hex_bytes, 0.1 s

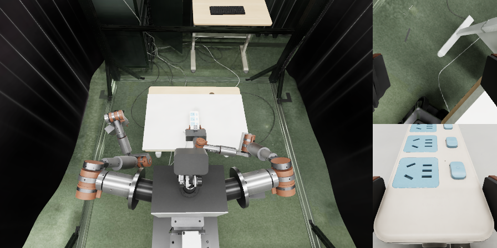R 91 1307 666, -1 51 86, 100 -1 2, 71. L -432 1265 627, -1 97 25, 74 -16 65, 72. Camera 1360, 2 88 47, 100 -2 0

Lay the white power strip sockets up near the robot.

7E97FA80A81A8057EF4DA80080080080080080002E
